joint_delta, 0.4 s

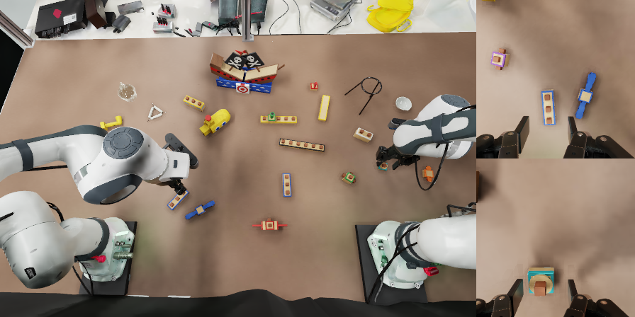R joints -2 4 -3 -163 2 153 4, 288 -558 26, -24 3 -97, -22 -97 2, 55. L joints -50 -30 -11 -162 -6 132 -11, 174 238 202, 0 1 -100, -70 -72 -1, 49. Camera 10 0 946, 31 4 -95, 1 -100 -4

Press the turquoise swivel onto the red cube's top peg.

R505518501510533499472458 L500500500500500500500501
